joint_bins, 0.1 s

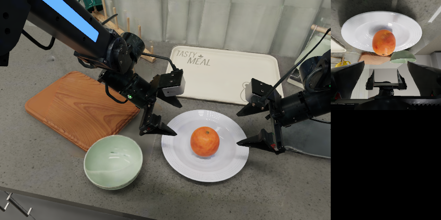R joints -1 124 68 -32 -48 -87, 362 -134 123, 3 74 -67, -100 6 2, 84. L joints -15 127 74 -23 46 71, 372 23 124, -5 -74 -67, 100 -5 -1, 85. Camera -18 -4 587, 66 8 -74, 12 -99 0

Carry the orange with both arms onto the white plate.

done
